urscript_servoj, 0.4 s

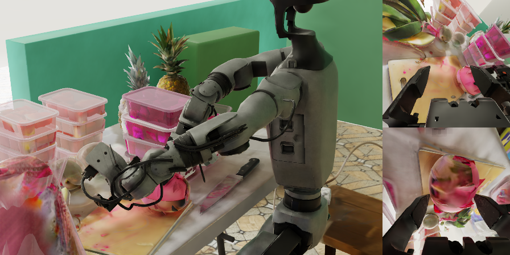R joints -92 10 85 35 -29 -15 47, 237 195 79, 22 40 -89, -34 88 31, 82. L joints -19 85 -38 47 -90 17 -70, 278 352 126, 73 -55 -41, -31 -80 51, 81. Camera -329 1191 640, 42 -83 -36, -89 -45 0
servoj([-1.6004, 0.1739, 1.4858, 0.6191, -0.5071, -0.2585, 0.8206]) # right
rq_move(0) # right
servoj([-0.3351, 1.4912, -0.6650, 0.8236, -1.5685, 0.2920, -1.2208]) # left
rq_move(2) # left

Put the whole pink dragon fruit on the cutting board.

servoj([-1.6713, -0.0121, 1.3586, 0.2251, -0.4147, -0.1222, 1.0353]) # right
rq_move(0) # left
